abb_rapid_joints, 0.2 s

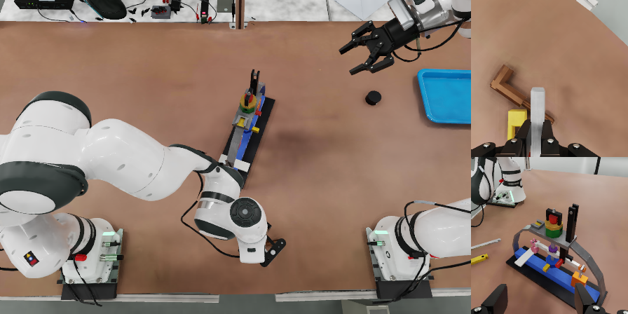R joints 16 -7 -13 -123 53 97 -117, 447 -284 401, -21 80 -57, 97 26 1, 69. L joints -50 27 -38 -131 24 158 31, -20 -37 66, -12 -14 -98, -70 71 -2, 14. Camera -88 36 1046, 36 0 -93, -1 -100 0
T_ROB_R: MoveAbsJ [16.0,-7.2,-12.7,-122.7,53.1,96.8,-117.1], vmax, fine, tool0;
T_ROB_R: g_MoveTo 69.4;
T_ROB_L: MoveAbsJ [-49.6,27.2,-38.3,-130.8,23.6,158.4,30.9], vmax, fine, tool0;
T_ROB_L: g_MoveTo 14.0;

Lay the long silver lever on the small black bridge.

T_ROB_R: g_MoveTo 69.7;
T_ROB_L: MoveAbsJ [-46.2,18.8,-41.4,-131.8,10.3,147.8,18.5], vmax, fine, tool0;
T_ROB_L: g_MoveTo 0.0;
